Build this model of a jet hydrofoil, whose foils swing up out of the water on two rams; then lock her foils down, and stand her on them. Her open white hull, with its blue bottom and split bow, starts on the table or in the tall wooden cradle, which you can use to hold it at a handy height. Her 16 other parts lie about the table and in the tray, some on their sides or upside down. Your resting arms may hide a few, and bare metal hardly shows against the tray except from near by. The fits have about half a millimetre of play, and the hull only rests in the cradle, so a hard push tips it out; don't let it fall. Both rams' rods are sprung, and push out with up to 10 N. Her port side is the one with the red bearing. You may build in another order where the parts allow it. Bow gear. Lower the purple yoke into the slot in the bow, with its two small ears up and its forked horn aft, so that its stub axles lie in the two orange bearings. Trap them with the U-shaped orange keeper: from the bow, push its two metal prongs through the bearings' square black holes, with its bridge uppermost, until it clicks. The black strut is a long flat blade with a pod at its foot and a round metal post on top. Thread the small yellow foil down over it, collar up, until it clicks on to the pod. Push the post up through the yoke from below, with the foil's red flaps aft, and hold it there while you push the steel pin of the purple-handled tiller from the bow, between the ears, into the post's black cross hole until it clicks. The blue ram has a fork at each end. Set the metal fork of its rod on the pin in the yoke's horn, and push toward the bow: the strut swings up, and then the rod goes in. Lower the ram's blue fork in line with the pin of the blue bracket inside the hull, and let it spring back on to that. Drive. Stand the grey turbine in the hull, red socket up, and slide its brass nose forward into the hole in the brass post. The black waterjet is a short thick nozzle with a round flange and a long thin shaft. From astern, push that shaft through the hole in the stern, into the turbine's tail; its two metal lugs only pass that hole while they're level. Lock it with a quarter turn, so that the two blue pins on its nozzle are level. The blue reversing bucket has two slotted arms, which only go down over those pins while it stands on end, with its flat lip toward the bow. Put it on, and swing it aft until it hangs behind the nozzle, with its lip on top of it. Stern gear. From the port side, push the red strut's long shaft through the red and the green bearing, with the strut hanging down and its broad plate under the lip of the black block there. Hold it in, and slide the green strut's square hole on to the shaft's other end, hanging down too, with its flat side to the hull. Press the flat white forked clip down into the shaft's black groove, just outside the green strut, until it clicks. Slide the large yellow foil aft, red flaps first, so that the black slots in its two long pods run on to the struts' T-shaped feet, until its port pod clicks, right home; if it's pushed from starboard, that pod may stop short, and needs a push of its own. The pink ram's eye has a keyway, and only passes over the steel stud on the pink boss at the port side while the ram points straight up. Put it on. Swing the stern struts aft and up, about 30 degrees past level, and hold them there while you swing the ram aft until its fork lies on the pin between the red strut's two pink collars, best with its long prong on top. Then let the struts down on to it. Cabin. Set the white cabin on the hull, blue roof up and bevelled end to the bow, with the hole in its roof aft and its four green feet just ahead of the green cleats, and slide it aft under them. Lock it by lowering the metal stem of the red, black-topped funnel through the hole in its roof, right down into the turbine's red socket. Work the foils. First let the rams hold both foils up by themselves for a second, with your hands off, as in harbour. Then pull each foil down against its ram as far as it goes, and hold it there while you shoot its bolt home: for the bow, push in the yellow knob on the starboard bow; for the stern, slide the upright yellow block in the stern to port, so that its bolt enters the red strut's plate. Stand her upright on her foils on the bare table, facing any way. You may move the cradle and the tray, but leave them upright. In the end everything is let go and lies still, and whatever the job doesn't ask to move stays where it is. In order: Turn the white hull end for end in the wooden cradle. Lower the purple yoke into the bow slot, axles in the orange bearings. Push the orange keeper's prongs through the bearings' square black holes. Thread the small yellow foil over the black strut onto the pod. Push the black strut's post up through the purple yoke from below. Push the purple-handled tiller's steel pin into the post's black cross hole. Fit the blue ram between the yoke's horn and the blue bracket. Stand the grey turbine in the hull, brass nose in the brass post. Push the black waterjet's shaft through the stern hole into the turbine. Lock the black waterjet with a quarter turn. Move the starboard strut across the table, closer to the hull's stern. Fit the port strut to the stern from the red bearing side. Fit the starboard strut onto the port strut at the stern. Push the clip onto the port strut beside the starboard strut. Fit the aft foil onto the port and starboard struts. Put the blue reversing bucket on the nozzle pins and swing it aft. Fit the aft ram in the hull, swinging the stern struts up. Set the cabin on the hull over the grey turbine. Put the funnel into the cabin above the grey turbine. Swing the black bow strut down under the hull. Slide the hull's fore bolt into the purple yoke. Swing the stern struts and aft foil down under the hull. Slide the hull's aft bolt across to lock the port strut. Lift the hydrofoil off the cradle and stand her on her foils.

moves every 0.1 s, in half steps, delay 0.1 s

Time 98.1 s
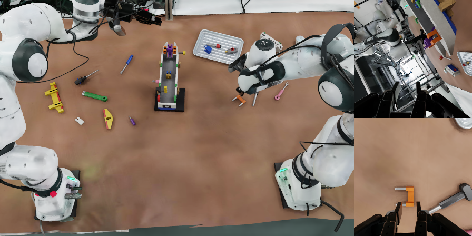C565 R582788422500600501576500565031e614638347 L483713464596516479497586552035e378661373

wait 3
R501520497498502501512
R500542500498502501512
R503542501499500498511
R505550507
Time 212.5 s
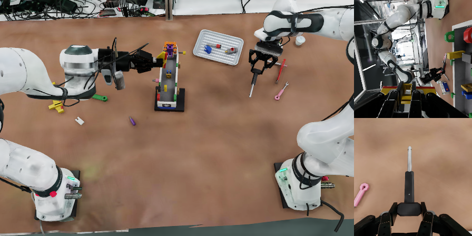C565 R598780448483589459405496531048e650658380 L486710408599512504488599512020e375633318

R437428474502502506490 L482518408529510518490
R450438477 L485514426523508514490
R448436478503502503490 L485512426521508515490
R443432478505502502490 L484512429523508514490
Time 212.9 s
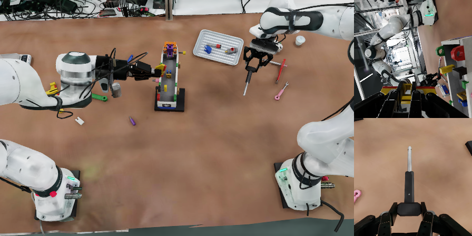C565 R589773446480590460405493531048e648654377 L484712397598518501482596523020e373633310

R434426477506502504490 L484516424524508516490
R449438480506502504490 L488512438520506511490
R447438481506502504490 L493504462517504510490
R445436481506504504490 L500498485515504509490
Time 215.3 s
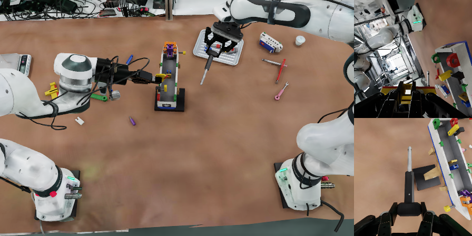C565 R536731436469592477407476529048e631641361 L485713391596528499475589537020e371633303

R418418490507502508490
R433428490507502506490
R431426489507500506490
R429426490507500508490
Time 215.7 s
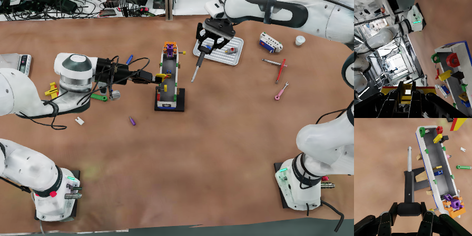C565 R526724435467592480408473529048e629641360 L485713391596528499475589537020e371633303

R423420490507500508490
R437432493507500506490
R434430492507500506490
R433432495509500505490
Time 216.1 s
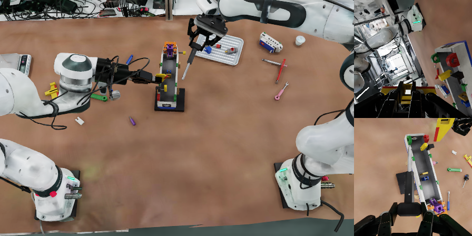C565 R516716433464592483409469528048e626641359 L485713391596528499474589537020e371633303

R431432496507500506490
R434436497507500506490
R441442498504500505490
R450452503
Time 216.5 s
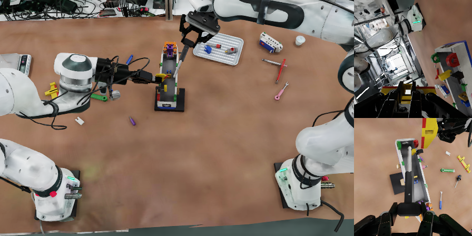C565 R509709431463592487410467527048e624641359 L485713391596528499474589537020e371633303

R457460505500498506490
R463466504498498505490
R469470504498498505490
R471472503
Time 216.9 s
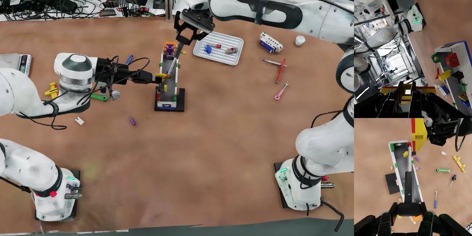C565 R504705431462592489410466527048e622642360 L485713391596528499474589537020e371633303

R470472501
R470472499
R471472499499498503490
R478476500
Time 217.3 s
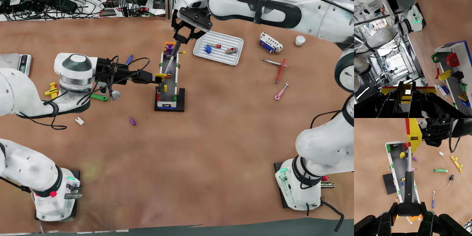C565 R502703431461591490410464527048e622643361 L485713391596528499474589537020e371633303

R485480500
R488482503
R490484502
R490484502
R490484502
R489484500
R489484500
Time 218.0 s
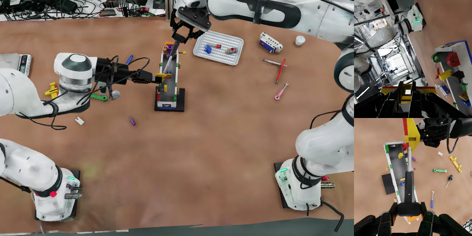C565 R501703431460591490411464527048e621643361 L485713391596528499475589538020e371633303

R491486499
R493488499
R495488498
R495490498
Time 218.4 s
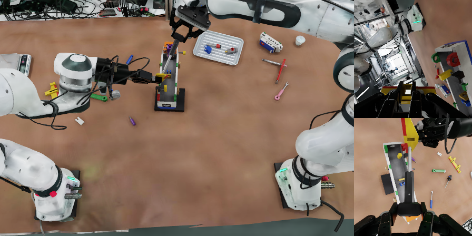C565 R500702431460591490411464527048e621643362 L485713391596528499475589538020e371633303

R495492498
R495494498
R497494499
R497494499
R497494499
R497494499
R497494497
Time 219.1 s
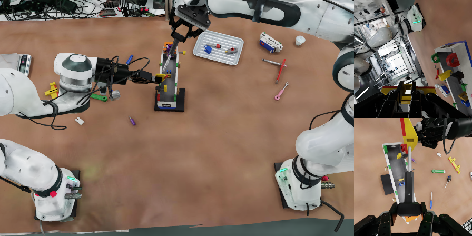C565 R500701431460591489411464526048e621643362 L485713391596528499474589538020e371633303

R497494499
R497496499
hold
hold
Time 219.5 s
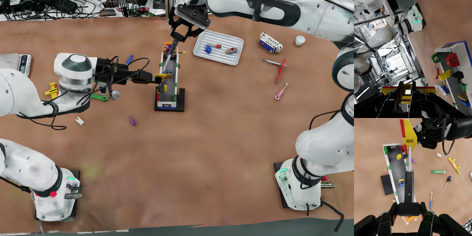C565 R499701431460591489411464526048e621644363 L485713391596528499474589538020e371633303

hold
L502500504
L503500507
L505500511501500497490
L506500515
L509500518
L512500519
L515500520
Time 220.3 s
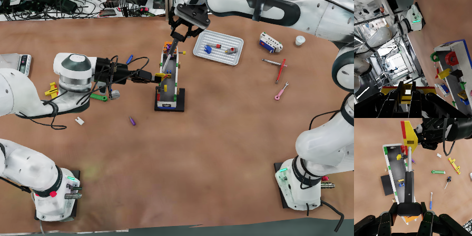C565 R499701431460591489411464526048e621644363 L484713392596528499474589538020e371633303

L515498520
L515500520
L516502517
L515504516
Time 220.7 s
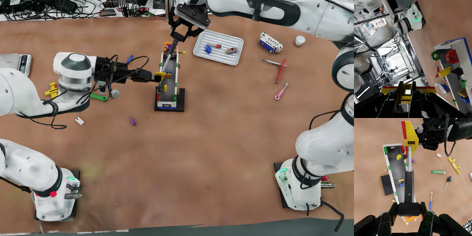C565 R499701431460591489411464526048e621644363 L484712392596528500474589539020e371633303

L515504516
L515504516
L515504516
L515504516
L515506516
L514506514
L511506511
L507504508
